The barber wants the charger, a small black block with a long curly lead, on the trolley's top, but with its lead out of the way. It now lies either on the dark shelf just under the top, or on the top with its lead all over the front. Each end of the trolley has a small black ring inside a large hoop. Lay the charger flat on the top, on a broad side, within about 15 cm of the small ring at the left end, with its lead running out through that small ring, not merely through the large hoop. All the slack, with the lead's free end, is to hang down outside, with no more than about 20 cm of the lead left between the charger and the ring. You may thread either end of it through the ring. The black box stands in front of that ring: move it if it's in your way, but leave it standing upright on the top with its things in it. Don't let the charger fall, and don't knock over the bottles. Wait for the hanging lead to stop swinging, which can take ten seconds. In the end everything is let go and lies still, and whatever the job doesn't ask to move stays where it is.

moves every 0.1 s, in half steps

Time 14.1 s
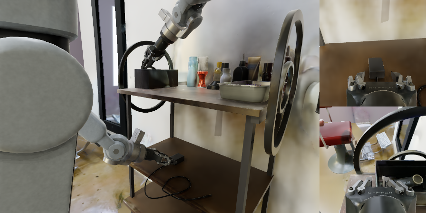C513 R481501448442564550565501576026e550417331 L516605429573544552559499419067e400504378

R489528509 L518520516
R492524509 L512518511
R492524509 L510516507
R490524510500498500500 L510514510
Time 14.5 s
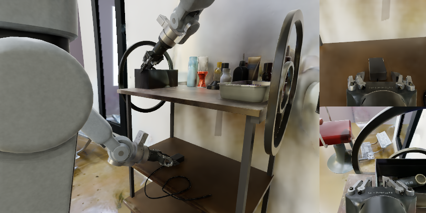C513 R479506450441564549565501576026e548420333 L519609432573544552558500419067e408504380

R490524510 L512510511
R495514506500500500474 L506506505500500500460
R499506501500500500474 L499504501500500500460
R500502500500500500484 L497504500499500499460
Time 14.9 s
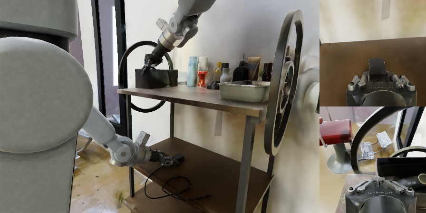C513 R479509451441564549565501576004e547422335 L521609433573544552558499419043e411504380

L500502500499500499467
L499502499500500500467
L499502499500500500467
R507502490 L494490497
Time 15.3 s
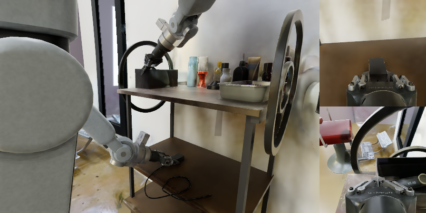C513 R479509451441564549565501576004e547422335 L520609433573544552558499419044e410504381

R513502480 L490480493
R519502474 L491470492e455496519
R522502474 L501464490e460494523
R522502474 L504462487
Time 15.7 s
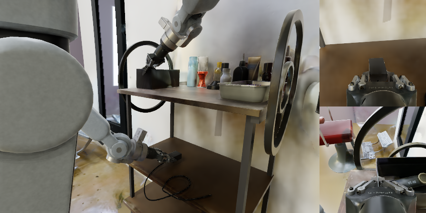C513 R481509446441564549564501576004e550421331 L517605432572545553559500419044e402503383

R516502482 L502474489
R515502484 L495480490
R518504481 L488480489501504499490
R520504478 L481482485
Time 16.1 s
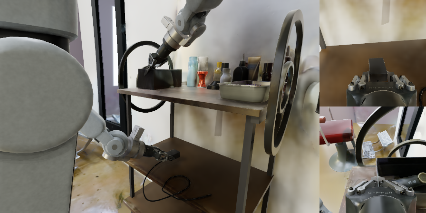C513 R484509443441564549564501576004e552420328 L514603430573545552558500418044e396502384

R522502477 L483480487500504497490
R522502477 L485478484499506499490
R520504478 L485478486
R516504482e507484490 L491480489
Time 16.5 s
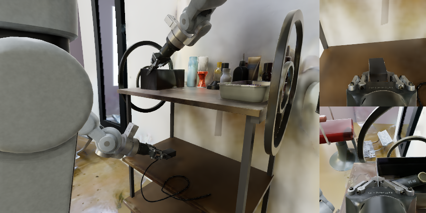C513 R487509439441564549564501576004e554419324 L510600428574545550556500417044e389501385

R516504482e507484490 L490484485500504497490
R518504481 L483486487500506497490
R519504479 L477488487501506499490
R519504479 L480486487500506497490
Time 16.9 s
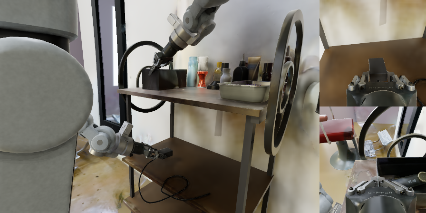C513 R489509436441564549564501576004e556417322 L505598426576545548553500415044e383499386

R516504480 L481486485
R516504480 L480486487500504500490
R516504480 L481486485500506500490
R518504481 L484486488
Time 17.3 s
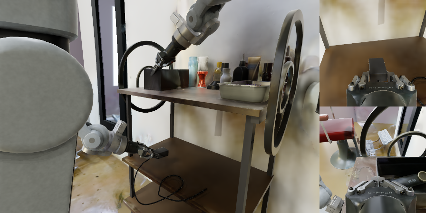C513 R492509433441564549564501576004e557416319 L500597424576546545551500414044e378497387

R516504482 L483488487500504497490
R516504482 L480488484500506497490
R516504482e504484490 L478488485500506497490
R516504482e503482491 L480486487499504499490
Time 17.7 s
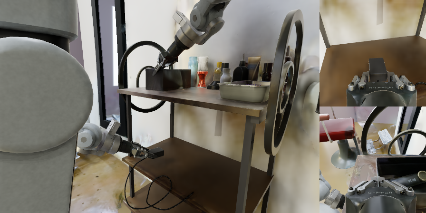C513 R494509430441564549564501577004e558415316 L495596422578546543548500413044e373495388

R516504482 L481486485499506499490
R516504482 L481486485
R516504482 L478488485501504499490
R513504483 L482488484501506499490
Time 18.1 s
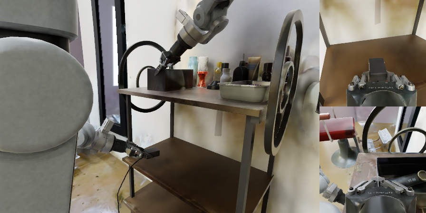C513 R496509427441564549564501576004e559414314 L489594419579546541546500411044e368492389

R510504490499500499530 L481486488
R505504494499500499530 L481486488499504499490
R504500498501500499524 L480486487499506499490
R503498500501500499508 L480486487500506497490
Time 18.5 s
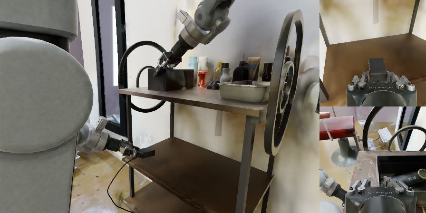C513 R497509426441564549564501576032e559413313 L484593418580546538543500410044e363489390

L478486485e476486494
L480488484499506499490e476486494
L480486489
L481484496501504499490
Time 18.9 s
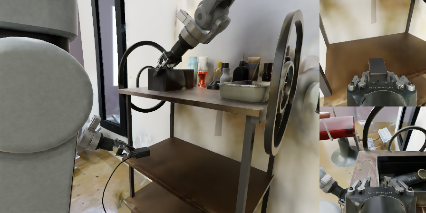C513 R497509426441564549564501576033e559413313 L479591415581547535540500408044e359486390

L481484491500506497490
L479482494
L477482495500504500490
L480482495500506500490
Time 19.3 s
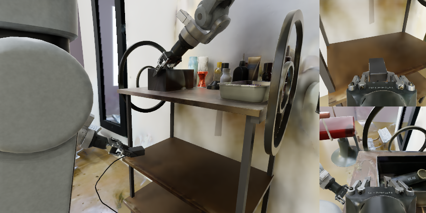C513 R497509426441564549564500576033e559413313 L474589413582547532537500407044e354482392

L481480496500506497490
Re497492506 L480480495500506497490
Re497492506 L479482494
L481484496500504497490e481484496
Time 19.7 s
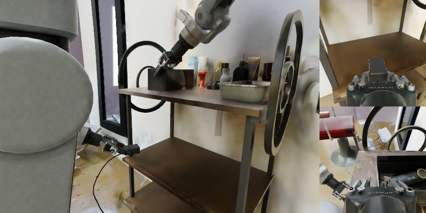C513 R497509426441564549565500576033e559411313 L469587413583547529533500406044e350476395

R507476493 L453464503500512497490e462454514
R516450485 L423442513500518497490
R530424479 L416432531501520499490
R533414473 L429426532500520497490
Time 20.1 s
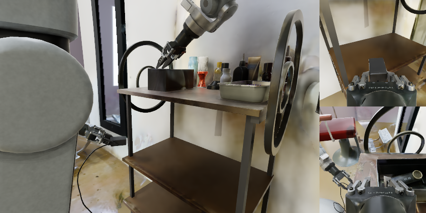C513 R500501423441565549564501577033e560407309 L455579415586547520523500403044e343464402

R537414469 L434422542500520497490e472404548
R538416467 L435424543500520497490e479408540
R540420469 L437424550501518496490
R537424472 L438424552501520496490
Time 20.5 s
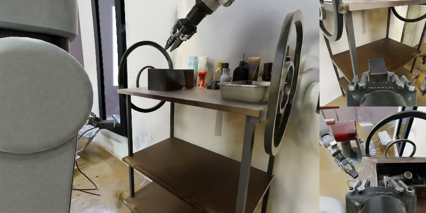C513 R509483415441565549564501577033e562397297 L439561426589545506508499400044e339443413

R521454484 L460450537501516499490
R506482497 L480474525501508501490e493474502
L488478513499506499490e484488485
L491476519
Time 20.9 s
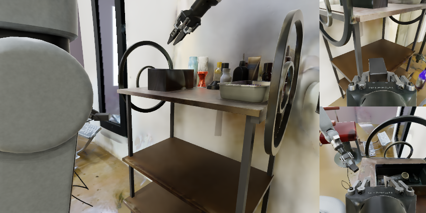C513 R511479414442564549565500576033e562394293 L434555431589545501501498400044e339435417

L492476523503504497490
L489478517501506499490
L488480519500506500490e488490489
L491480519501506499490e484496482
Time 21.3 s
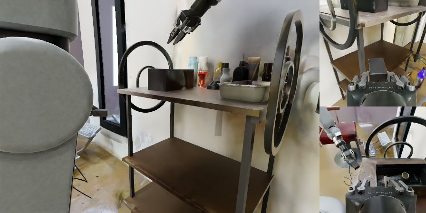C513 R511479414441564549565500576033e561394293 L432551435589545497497499400044e339432418

L495478523
L497478524501504499490
L499478521501506499490e491498489
L498478523501506499490e482508475
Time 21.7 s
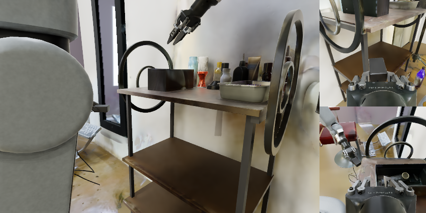C513 R511479414441564549565500576033e561394293 L431548439589545495494499400044e338430417

L497478524500504497490
L498478528501504499490
L498478526501506499490e489508482
L498480520e480520468
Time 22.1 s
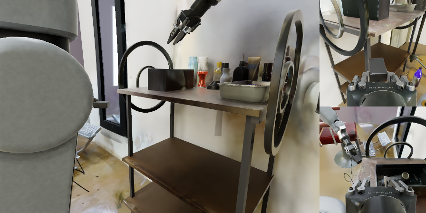C513 R511479414441564549565500576033e561394293 L430544443589544491491498400044e336431414

L501480525501502499490
L507480525
L508480527501504499490e492524479
L505482524501506499490e486536468
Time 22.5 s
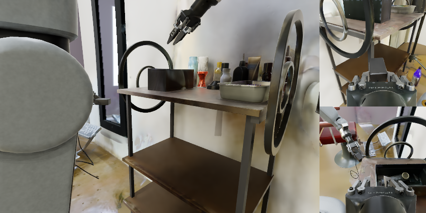C513 R511479414441564549565500576033e561394293 L431541447589545488488498401044e335433411

L507478531
L508478532503504497490
L507480525e501522493
L505484524501504499490e497528483
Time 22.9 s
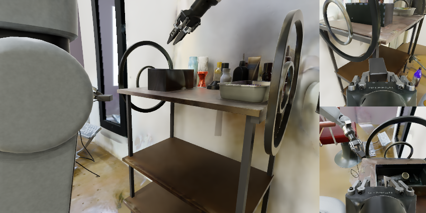C513 R511479414441564549565500576033e561394293 L432537452589544486485499401044e335437410

L508482524
L511480529501504499490
L511480526
L508482527501504499490e507522498
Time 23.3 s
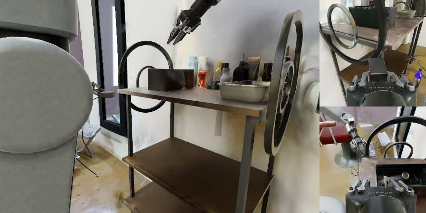C513 R511479414441564549565500576033e561394293 L433534457589543484483499402044e336439411

L506486522e505528494
L511482529501502499490
L511480526
L509484522501504499490
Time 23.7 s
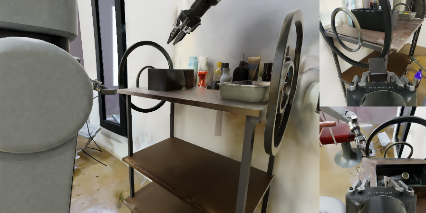C513 R511479414441564549565500576033e561394293 L435530462588543482481499402044e337442412

L509488519e510518507
L512486522501504499490e513520507
L515482525
L515484525501504499490
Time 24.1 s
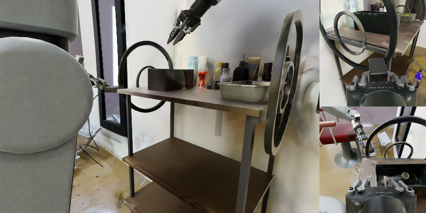C513 R511479414441564549565500576033e561394293 L438528467588543480479499402044e340444414

L515486522
L514486524
L512486522500504500490
L512486519
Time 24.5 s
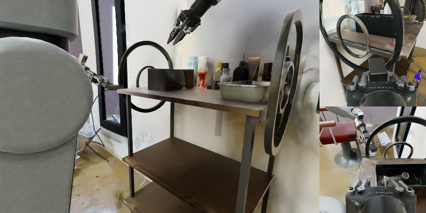C513 R511479414441564549565500576033e561394293 L440526470588543478477499403044e343445417

L515486522
L519490518
L521490519501504499490
L521488519
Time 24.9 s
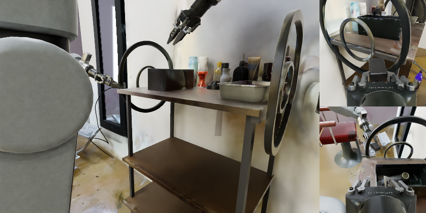C513 R511479414441564549565500576033e561394293 L444523474588543477475499403044e346447420

L519488521
L519490518
L519490518500504500490e521502519
L518490516e521500519
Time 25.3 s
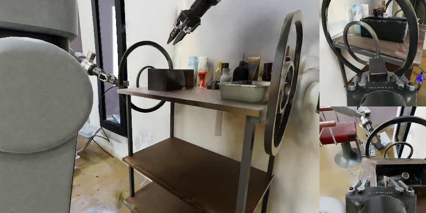C513 R511479414441564549565500576033e561394293 L448521478587542476474499404044e350449423

L519490518
L522492515
L525492515
L525492515
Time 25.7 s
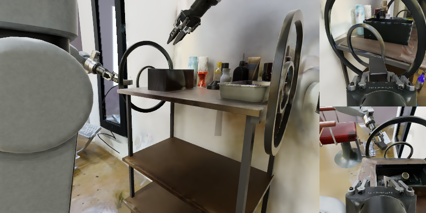C513 R511479414441564549565500576033e561394293 L453520482587543476474499404044e354450425

L525490515501502499490
L523490513
L522492515e522502518
L520494513499502499490e522500518
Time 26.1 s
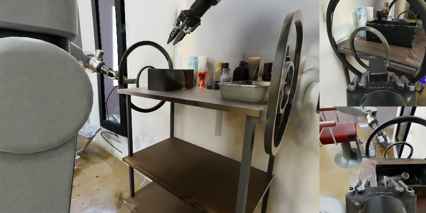C513 R511479414441564549565500576033e561394293 L458518484587542475473499404043e357452427

L512496508
L512494508
L514496508
L516494509
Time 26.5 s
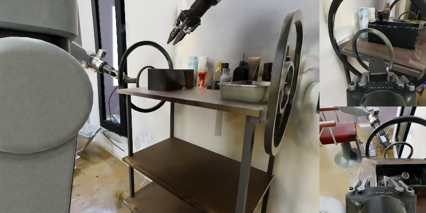C513 R511479414441564549565500576033e561394293 L461517486587542475472499404043e360453429

L513496509
L513496507
L512494505e510490512
L510496504500502500490e510488512
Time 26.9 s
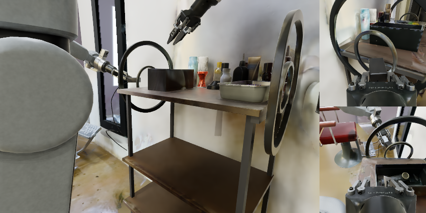C513 R511479414441564549565500576033e561394293 L463517488587542474472499404043e362453430

L506498505
L507496507
L507498504
L507496504
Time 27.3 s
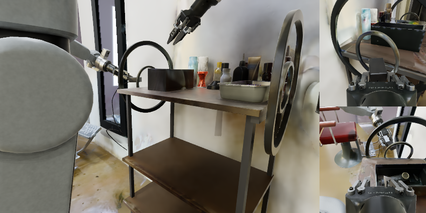C513 R511479414441564549565500576033e561394293 L464516489587542474472499404043e364453432

L507496504
L509496503
L509498503e509492511
L507498504501502499490e509490511
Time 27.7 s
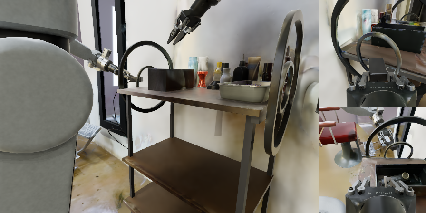C513 R511479414441564549565500576033e561394293 L466516489587542474472499404043e366453433

L505498507
L506496505
L507496504
L504498501
